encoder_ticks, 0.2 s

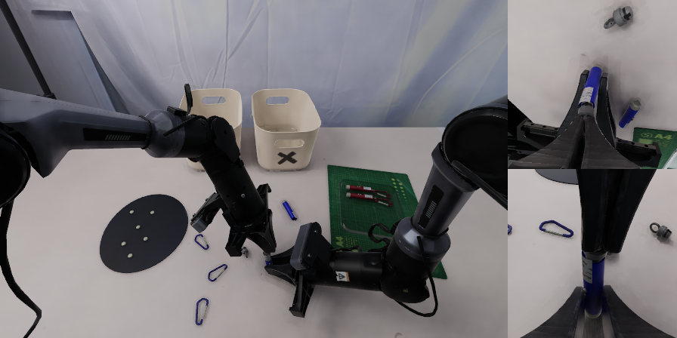R joints 28 122 -19 -41 -66 -3, 220 -40 24, 30 81 -50, 93 -35 -1, 12. L joints -38 116 -75 -38 61 -90, 230 -25 86, -30 -43 -85, 93 -33 -16, 2. Camera -9 1 493, 74 -1 -68, -1 -100 0
2367,3431,1828,1581,1302,2008,12,1620,3369,1192,1621,2738,1021,2

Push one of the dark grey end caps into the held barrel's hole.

2370,3424,1826,1580,1321,2019,0,1615,3372,1201,1621,2732,1028,0
